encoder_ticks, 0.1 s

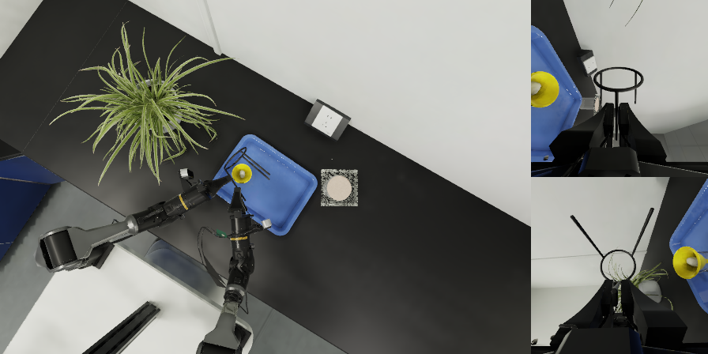R joints 20 106 -52 -20 -49 105, 449 -67 230, 82 58 0, -1 0 -100, 5. L joints -37 113 -65 -10 -42 -84, 465 -23 230, 87 -49 0, 0 0 100, 5. Camera 441 -170 1126, 10 6 -99, 52 -85 0
2271,3260,1453,1818,1487,3244,5,1630,3335,1306,1929,1575,1088,5

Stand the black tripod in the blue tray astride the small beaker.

2271,3260,1453,1818,1486,3244,30,1631,3335,1304,1927,1573,1086,0
